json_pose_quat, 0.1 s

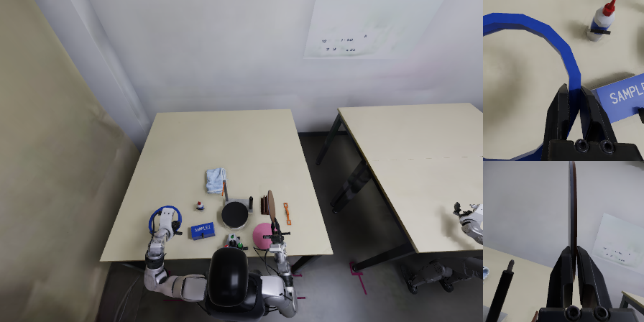R 267 -177 212, 79 15 59, -6 -95 32, 5. L 285 290 133, 67 -11 -74, -17 -99 0, 12. Camera -65 -41 1072, 62 1 -79, 0 -100 -2
{"right": {"position": [0.267, -0.177, 0.212], "rotation": [0.096, 0.434, 0.131, 0.886], "gripper": 0.005}, "left": {"position": [0.285, 0.290, 0.133], "rotation": [0.031, 0.928, -0.078, 0.363], "gripper": 0.012}}

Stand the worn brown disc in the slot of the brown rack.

{"right": {"position": [0.282, -0.190, 0.196], "rotation": [0.050, 0.537, 0.019, 0.842], "gripper": 0.000}, "left": {"position": [0.286, 0.290, 0.133], "rotation": [0.032, 0.928, -0.078, 0.363], "gripper": 0.000}}
